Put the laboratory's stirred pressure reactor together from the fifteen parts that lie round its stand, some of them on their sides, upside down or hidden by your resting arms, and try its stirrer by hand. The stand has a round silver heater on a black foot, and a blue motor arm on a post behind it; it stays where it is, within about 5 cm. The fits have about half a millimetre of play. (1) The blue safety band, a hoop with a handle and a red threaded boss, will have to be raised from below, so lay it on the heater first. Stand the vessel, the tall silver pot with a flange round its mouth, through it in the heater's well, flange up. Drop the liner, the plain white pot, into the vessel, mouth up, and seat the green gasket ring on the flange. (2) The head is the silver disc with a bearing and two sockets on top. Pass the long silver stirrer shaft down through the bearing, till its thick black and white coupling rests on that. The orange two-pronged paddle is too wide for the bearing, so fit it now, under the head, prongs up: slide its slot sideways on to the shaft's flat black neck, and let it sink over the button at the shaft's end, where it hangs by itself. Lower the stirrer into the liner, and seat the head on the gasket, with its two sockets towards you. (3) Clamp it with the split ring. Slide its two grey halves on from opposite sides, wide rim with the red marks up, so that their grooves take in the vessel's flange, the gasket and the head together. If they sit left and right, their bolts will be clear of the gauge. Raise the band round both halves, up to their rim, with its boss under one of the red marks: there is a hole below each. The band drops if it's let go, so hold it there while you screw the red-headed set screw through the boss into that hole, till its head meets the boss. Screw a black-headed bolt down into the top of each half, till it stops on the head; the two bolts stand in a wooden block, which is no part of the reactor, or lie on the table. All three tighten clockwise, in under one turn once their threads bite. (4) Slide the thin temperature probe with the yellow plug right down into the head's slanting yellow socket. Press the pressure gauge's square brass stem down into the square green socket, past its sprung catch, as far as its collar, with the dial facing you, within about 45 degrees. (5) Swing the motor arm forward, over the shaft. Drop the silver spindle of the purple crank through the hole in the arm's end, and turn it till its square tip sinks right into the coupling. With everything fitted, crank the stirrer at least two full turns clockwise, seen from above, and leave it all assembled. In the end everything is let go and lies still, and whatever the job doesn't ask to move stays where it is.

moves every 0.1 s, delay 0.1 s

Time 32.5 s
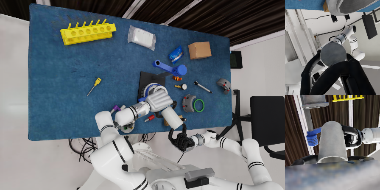C565 R631690229454490588412490453055e717666197 L620697245569530434573467560058e541631220

L500500500501500501505
hold
hold
hold
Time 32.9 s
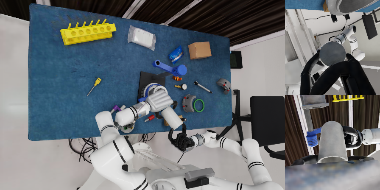C565 R631690229454490588412490453055e717666197 L620697245568531434573467560060e541631220

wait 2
L495498505
L491496509
L486496512500499501500
L484496511499497501500
L481501506498489503500
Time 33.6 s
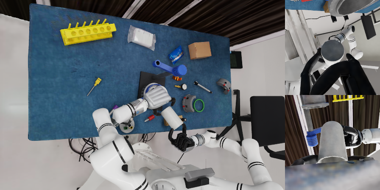C565 R631690229454490588412490453055e717666197 L616695249569531435572468562060e538629218

L480506501496482506500
L479510495493477507500
L479511494493474507500
R496496512493501497490 L477516489491474507500
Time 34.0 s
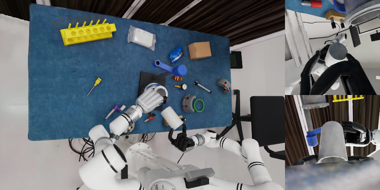C565 R631690229454490588412490453055e718663198 L608699248582537457553478582060e530625213

R493492525486502494490 L475518487491475506500
R491487538481502490490 L470526481493476505500
R488485544477502488490 L467531477493478504500
R488483546476503487490 L467535473493479504500
